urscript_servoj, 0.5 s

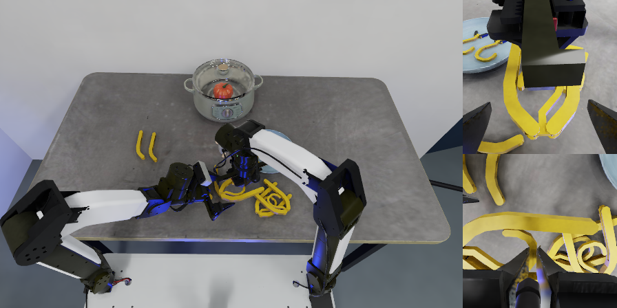R joints 41 101 85 -73 2 20, 253 -90 109, -1 -1 -100, 38 -92 1, 6. L joints -48 87 37 19 17 11, 234 -37 104, 31 -81 -50, -93 -37 1, 88. Camera -151 -42 852, 57 -1 -82, 0 -100 2
servoj([0.7126, 1.7604, 1.4883, -1.2744, 0.0341, 0.3502]) # right
rq_move(239) # right
servoj([-0.8454, 1.5115, 0.6429, 0.3326, 0.2882, 0.1919]) # left
rq_move(2) # left

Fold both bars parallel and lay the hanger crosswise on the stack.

servoj([0.4325, 1.5957, 1.1283, -1.0785, 0.0322, -0.3027]) # right
rq_move(255) # right
servoj([-0.5503, 1.4363, 0.7980, -0.2420, 0.2619, 1.0848]) # left
rq_move(57) # left
